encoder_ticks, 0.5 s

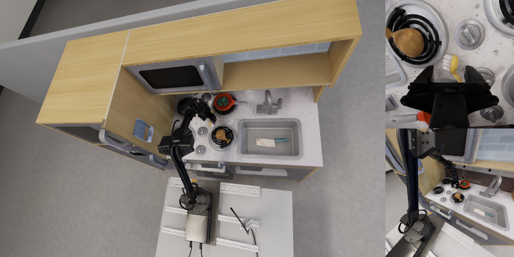R joints 4 28 4 -8 62 28, 365 -9 56, -7 -17 -98, 36 92 -18, 50. Camera -6 -250 922, 33 33 -88, 10 -94 -31
2093,2372,2089,1953,2751,2367,50

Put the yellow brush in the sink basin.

2092,2382,2099,1951,2735,2367,50
